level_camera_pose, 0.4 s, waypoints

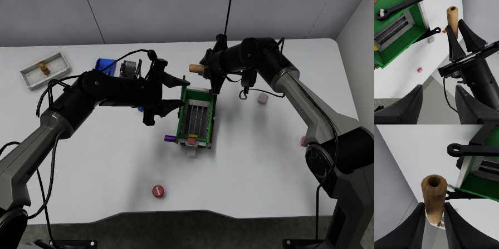R 42 677 457, -43 81 39, -13 37 -92, 22. L -20 597 339, 76 56 33, 24 -71 66, 42. Camera 853, -1 92 40, 100 1 0
R510669364457581539487537408022 L495649335576556533524429566042

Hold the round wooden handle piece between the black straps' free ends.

R508672363455580539484536408000 L495649335576556533524429566041
